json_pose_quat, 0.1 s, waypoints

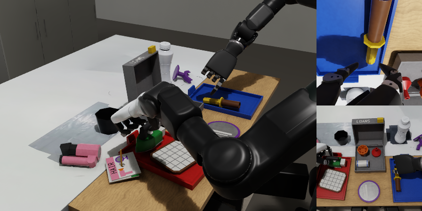R 437 -118 51, 37 9 -93, -9 99 6, 35, tips 21 65 204, 17 121 203, 3 68 134, -20 76 137, -43 84 138. L 493 229 73, -4 -52 -85, 99 -11 2, 15, tips 7 92 183, 9 131 180, 20 97 133, 42 104 129, 65 111 125. Camera 57 906 578, 45 -76 -48, -86 -51 1
{"right": {"position": [0.437, -0.118, 0.051], "rotation": [0.189, -0.038, 0.981, 0.039], "gripper": 0.035, "thumb": [0.021, 0.065, 0.204], "index": [0.017, 0.121, 0.203], "middle": [0.003, 0.068, 0.134], "ring": [-0.020, 0.076, 0.137], "little": [-0.043, 0.084, 0.138]}, "left": {"position": [0.493, 0.229, 0.073], "rotation": [0.189, 0.718, 0.641, -0.194], "gripper": 0.015, "thumb": [0.007, 0.092, 0.183], "index": [0.009, 0.131, 0.180], "middle": [0.020, 0.097, 0.133], "ring": [0.042, 0.104, 0.129], "little": [0.065, 0.111, 0.125]}}

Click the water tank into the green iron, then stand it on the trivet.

{"right": {"position": [0.436, -0.118, 0.052], "rotation": [0.184, -0.032, 0.982, 0.041], "gripper": 0.032, "thumb": [0.021, 0.064, 0.204], "index": [0.017, 0.122, 0.203]}, "left": {"position": [0.479, 0.234, 0.062], "rotation": [0.179, 0.715, 0.646, -0.199], "gripper": 0.005}}
